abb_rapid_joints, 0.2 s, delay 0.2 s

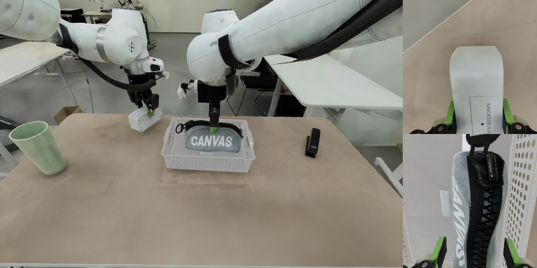R joints 41 26 -9 -93 4 118 -54, 568 -40 90, 0 0 -100, 100 -6 0, 67. L joints -18 29 4 -89 -2 118 19, 664 223 79, 0 0 -100, -51 -86 0, 48. Camera 26 8 485, 78 -1 -63, 0 -100 2
T_ROB_R: MoveAbsJ [40.8,25.7,-9.4,-92.9,3.5,118.4,-53.7], vmax, fine, tool0;
T_ROB_R: g_MoveTo 66.7;
T_ROB_L: MoveAbsJ [-18.0,28.5,3.7,-89.4,-2.1,118.3,18.6], vmax, fine, tool0;
T_ROB_L: g_MoveTo 47.9;

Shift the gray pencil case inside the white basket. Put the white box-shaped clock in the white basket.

T_ROB_R: MoveAbsJ [40.6,21.3,-11.0,-94.1,3.0,114.7,-47.2], vmax, fine, tool0;
T_ROB_R: g_MoveTo 62.1;
T_ROB_L: MoveAbsJ [-19.9,24.1,1.8,-89.4,-0.9,114.0,22.3], vmax, fine, tool0;
T_ROB_L: g_MoveTo 8.0;
